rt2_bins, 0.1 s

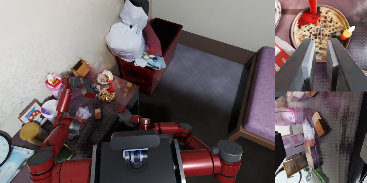R 374 114 134, 46 64 -62, -36 -50 -79, 78. L 600 270 105, 21 -51 -83, -92 -39 0, 12. Camera -131 -9 1182, 55 -2 -84, -7 -100 -2

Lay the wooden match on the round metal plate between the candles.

1 128 128 128 128 128 128 1 128 128 128 128 128 128 220
